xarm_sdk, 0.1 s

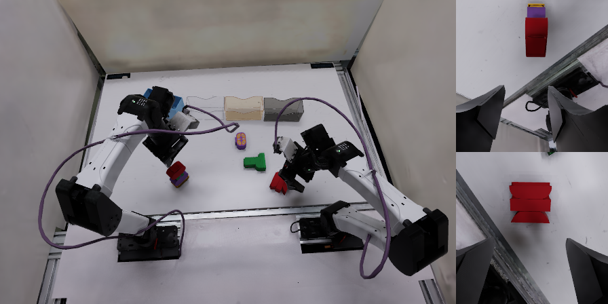R 159 -196 109, 23 44 -87, 87 -50 -2, 85. L 210 225 199, 10 -10 -99, -72 -69 -1, 53. Camera -191 27 936, 48 -1 -88, -5 -100 -2
right.set_servo_cartesian([158.8, -196.1, 108.7, -178.6, -30.0, 59.4])
right.set_gripper_position(850)
left.set_servo_cartesian([209.9, 225.3, 199.5, -179.5, -8.0, -46.1])
left.set_gripper_position(532)

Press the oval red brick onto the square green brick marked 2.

right.set_servo_cartesian([158.8, -196.2, 108.6, -178.6, -30.0, 59.3])
left.set_servo_cartesian([204.9, 227.6, 202.3, -180.3, -7.0, -46.4])
left.set_gripper_position(540)
